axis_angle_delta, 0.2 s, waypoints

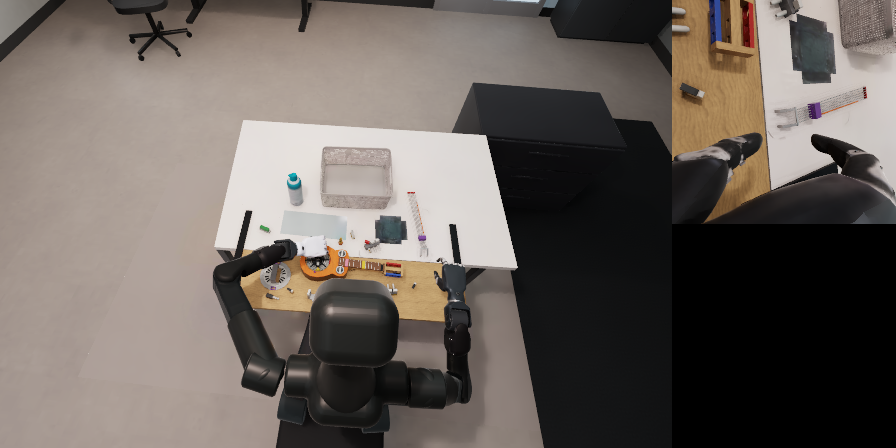R 428 -323 177, 62 33 -71, 77 -7 64, 35, tips -17 91 168, -16 149 178, -33 104 137, -39 104 115, -53 104 115. L 499 131 62, 8 2 -100, 13 -99 -1, 14, tips 42 112 146, 41 157 144, 50 116 106, 63 116 91, 86 113 82. Camera -88 29 1286, 52 3 -86, 8 -100 2

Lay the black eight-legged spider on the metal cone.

right rotation: -0.16 -0.73 0.66 0.1; gripper: 4.1; thumb: 0.0 0.1 0.0; index: 0.0 0.0 0.0
left position: 0.0 0.2 -0.1; rotation: 0.93 -0.13 -0.35 1.1; gripper: 0.0; thumb: 0.0 0.0 0.0; little: 0.0 0.0 0.0
